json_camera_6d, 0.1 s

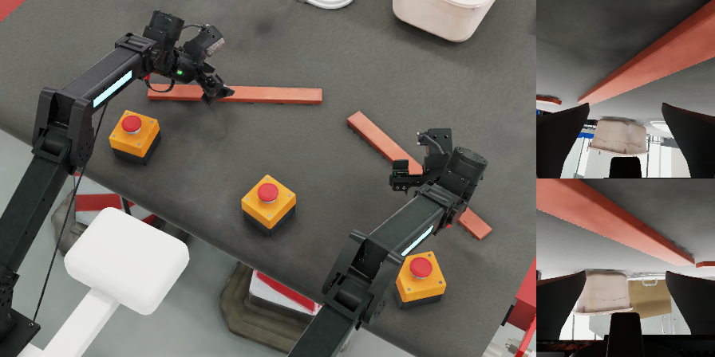R 307 -29 1620, -4 -38 93, -100 3 -3, 84. L -103 -203 1746, 67 16 73, -51 -61 60, 83. Camera 1350, 0 -58 -81
{"right": {"position": [0.307, -0.029, 1.620], "rotation": [0.015, 0.926, 0.378, -0.999, 0.027, -0.028], "gripper": 0.084}, "left": {"position": [-0.103, -0.203, 1.746], "rotation": [-0.544, 0.772, 0.329, -0.510, -0.615, 0.602], "gripper": 0.083}}

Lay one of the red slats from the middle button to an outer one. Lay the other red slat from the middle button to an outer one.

{"right": {"position": [0.309, -0.025, 1.629], "rotation": [0.004, 0.932, 0.363, -0.999, 0.016, -0.030], "gripper": 0.084}, "left": {"position": [-0.100, -0.204, 1.753], "rotation": [-0.574, 0.697, 0.429, -0.443, -0.705, 0.554], "gripper": 0.084}}
